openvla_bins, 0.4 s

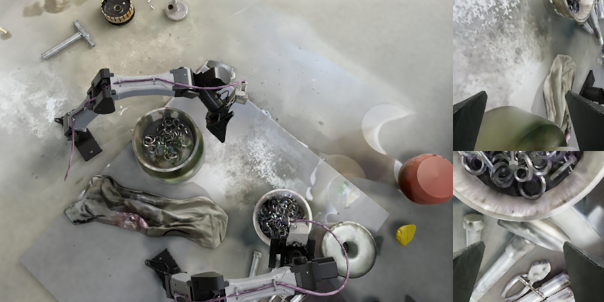R 198 340 1086, 0 -18 98, 100 6 1, 87. L -9 -65 1143, 58 72 39, -5 51 -86, 87. Camera 1242, 1 -23 -97

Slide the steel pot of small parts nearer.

128 128 128 128 128 128 255 128 128 128 128 128 128 255
